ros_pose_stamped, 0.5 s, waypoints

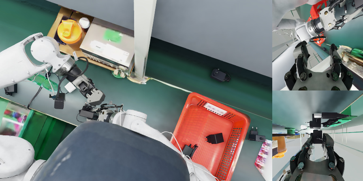R 181 187 80, -8 76 -65, -99 -10 1, 30. L 254 158 230, -33 -80 -50, 35 39 -85, 68. Camera 192 -13 1002, 17 6 -98, 34 -94 0
right_pose: {position: {x: 0.1806, y: 0.1868, z: 0.0798}, orientation: {x: -0.672, y: 0.611, z: 0.314, w: 0.276}}
right_gripper: {position: 0.0303}
left_pose: {position: {x: 0.2536, y: 0.1580, z: 0.2300}, orientation: {x: -0.242, y: -0.833, z: 0.495, w: 0.055}}
left_gripper: {position: 0.0679}

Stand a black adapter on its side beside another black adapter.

right_pose: {position: {x: 0.1835, y: 0.1852, z: 0.0697}, orientation: {x: -0.674, y: 0.611, z: 0.312, w: 0.273}}
right_gripper: {position: 0.0000}
left_pose: {position: {x: 0.2535, y: 0.1579, z: 0.2299}, orientation: {x: -0.242, y: -0.833, z: 0.495, w: 0.055}}
